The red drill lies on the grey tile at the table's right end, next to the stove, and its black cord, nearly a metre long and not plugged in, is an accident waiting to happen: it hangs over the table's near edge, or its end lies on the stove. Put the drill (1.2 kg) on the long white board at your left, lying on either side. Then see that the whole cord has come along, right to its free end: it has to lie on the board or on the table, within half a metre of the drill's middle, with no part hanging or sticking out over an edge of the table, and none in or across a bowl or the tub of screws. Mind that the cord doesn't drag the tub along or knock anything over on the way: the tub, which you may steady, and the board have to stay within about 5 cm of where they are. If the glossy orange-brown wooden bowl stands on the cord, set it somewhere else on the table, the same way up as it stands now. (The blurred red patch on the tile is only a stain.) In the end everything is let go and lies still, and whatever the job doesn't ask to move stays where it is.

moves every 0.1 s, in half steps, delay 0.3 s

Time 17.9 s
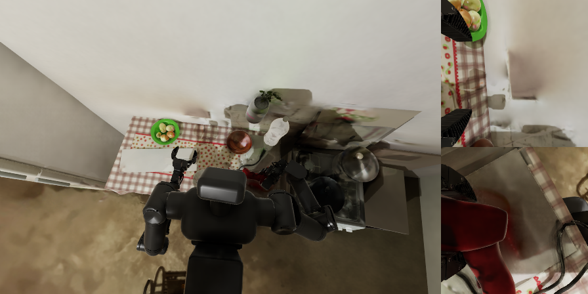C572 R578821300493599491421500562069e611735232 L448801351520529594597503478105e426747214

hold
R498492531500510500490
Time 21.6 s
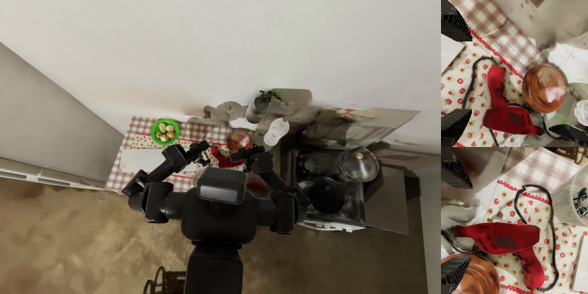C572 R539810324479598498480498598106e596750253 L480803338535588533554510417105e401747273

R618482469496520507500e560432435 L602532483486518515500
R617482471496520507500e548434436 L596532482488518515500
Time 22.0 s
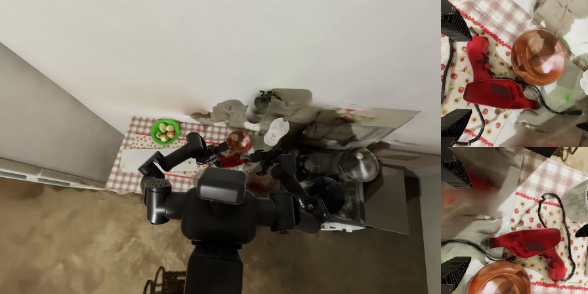C572 R560805319470595500494498600106e609739239 L503808333531593519543504410105e418746296

R545500485498508501500 L526514495496506507500e536482528
R519506491 L506504500e508488517
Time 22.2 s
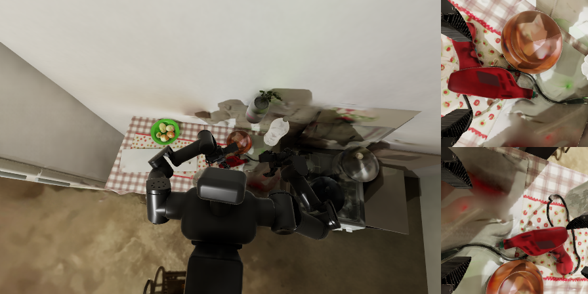C572 R570802316467594501500499600106e614733234 L513811330528595512537501407105e429745303

R504506493 L492504506
R503506495 L493504502
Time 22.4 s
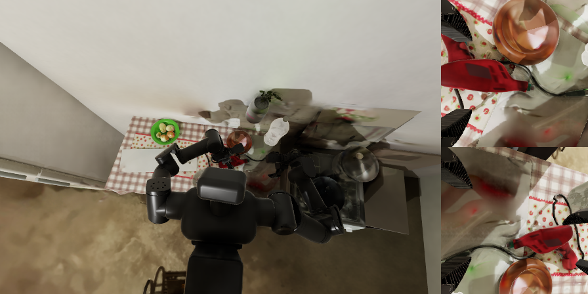C572 R578801315466594502504499600106e615730230 L519813328526596508533499406105e435743307

R503506495 L494502500
R503506495 L493502502
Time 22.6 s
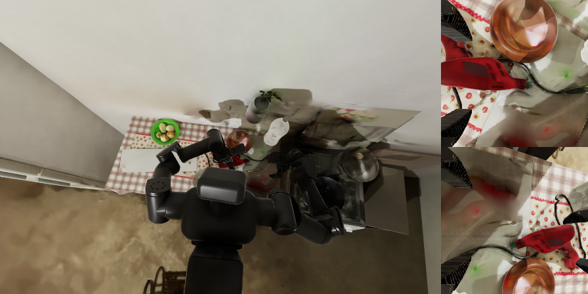C572 R578801315466594502504499600106e615730230 L519813329525596508533500406105e436742308

R502504494
R501504496
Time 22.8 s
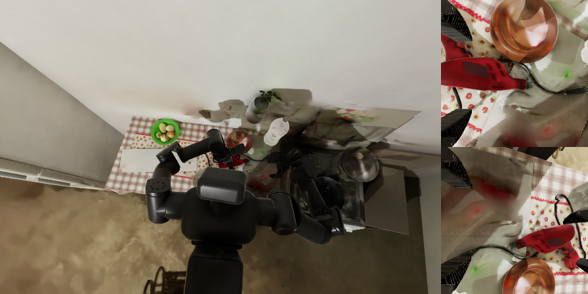C572 R578801315466594502504499600106e615730230 L519813329525597509533500406105e436742308

hold
hold
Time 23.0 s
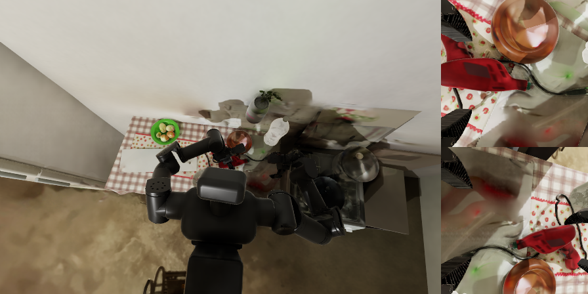C572 R578801314466594502504500600106e615730230 L518814329524597509533500406105e436742308

hold
L500528500
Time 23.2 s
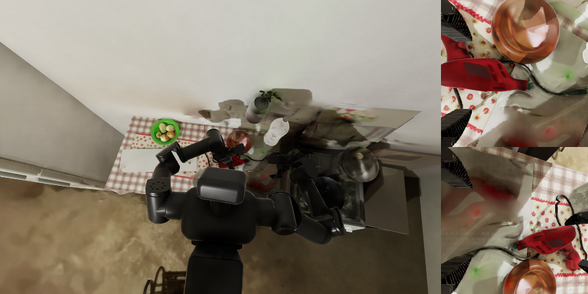C572 R578802314466594501504500600106e615730229 L518814329524597509533500406105e436742308

L500558500
L495574497
L494576498e496490509
L494570498e499492510
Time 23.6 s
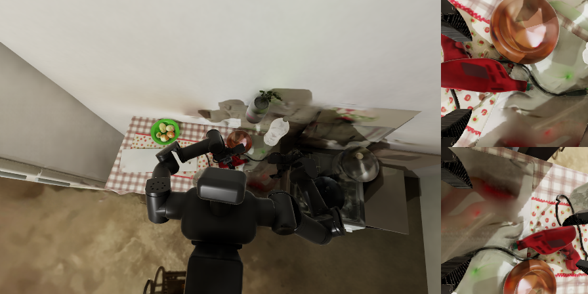C572 R578802314466594501504500600106e615730229 L519819329525596509533500406105e435742308

L489564501
L488550497
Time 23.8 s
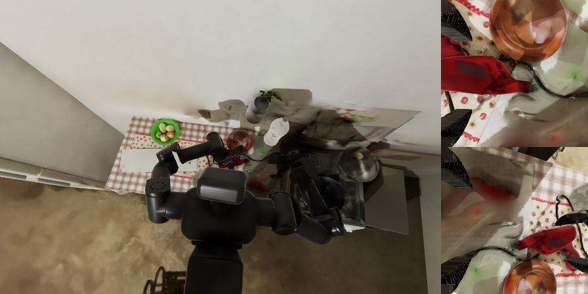C572 R578802314466594501504500600106e615730229 L519824329525596509533500406105e435742308

L487538493
L492520492498498499460
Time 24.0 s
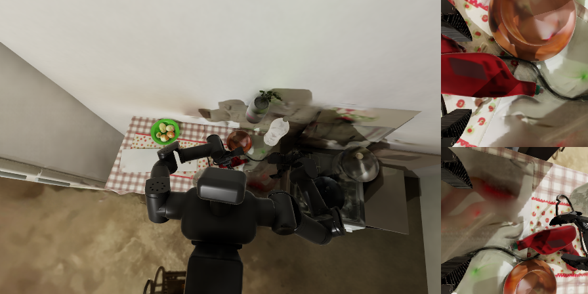C572 R578802314466594501504500600106e615730229 L518831330525596509533500406105e435741309

L495510495499498502460
L499504498500498500460
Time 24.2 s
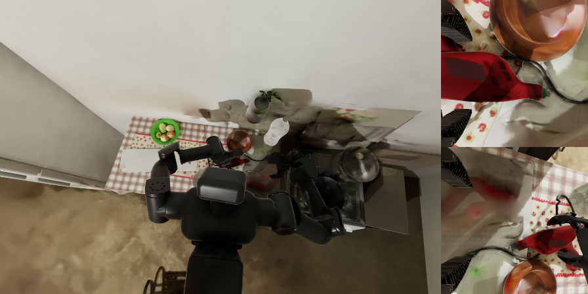C572 R578802314466594501504500600106e615730229 L518836330525596509533500406105e435741308

L499502496498500499460
L497502503500500500460
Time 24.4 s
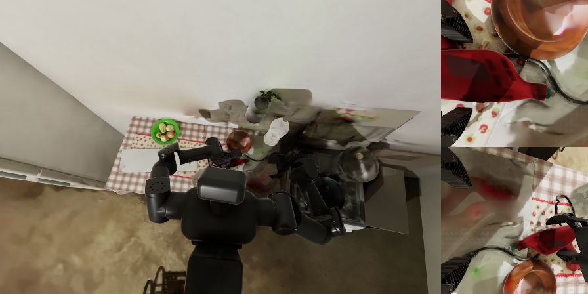C572 R578802314466594501504500600106e615730229 L517837329525596509534500406094e434742308

L497502503499500502460
L497502503499498502460
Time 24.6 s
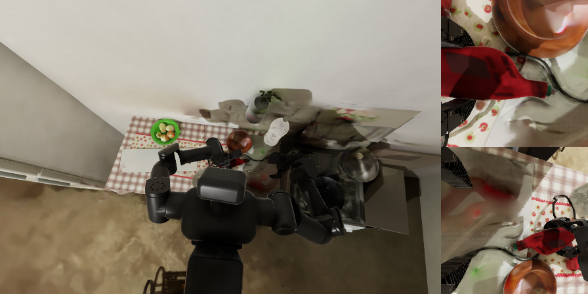C572 R578802314466594501504500600106e615730229 L517837328525596509534500406070e434742308

L497500503500498500460
L495486503
